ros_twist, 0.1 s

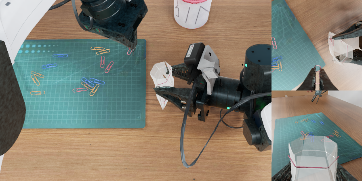R 369 -17 70, 32 93 -19, 94 -33 -2, 48. L 402 50 152, 1 -32 -95, -49 -83 28, 7. Camera -22 7 715, 50 5 -87, 4 -100 -3

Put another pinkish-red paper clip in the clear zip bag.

right_twist: {linear: {x: 0.000, y: 0.000, z: 0.000}, angular: {x: 0.00, y: 0.00, z: 0.00}}
right_gripper: {position: 0.043}
left_twist: {linear: {x: -0.027, y: -0.072, z: -0.020}, angular: {x: -0.12, y: 0.10, z: 0.26}}
left_gripper: {position: 0.003}
